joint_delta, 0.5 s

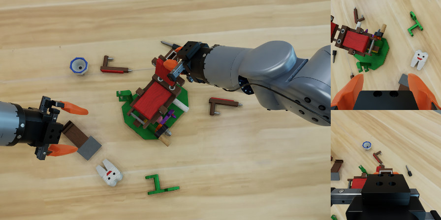R joints 42 108 -88 25 1 -3, 408 -34 232, 51 49 -71, 70 -71 2, 26. L joints -25 95 -82 56 -26 88, 278 158 220, 8 -54 -84, -87 37 -33, 65. Camera 138 1 756, 30 -2 -95, -8 -100 0

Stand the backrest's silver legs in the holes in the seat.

R501503506494500495485 L500500500500500500501
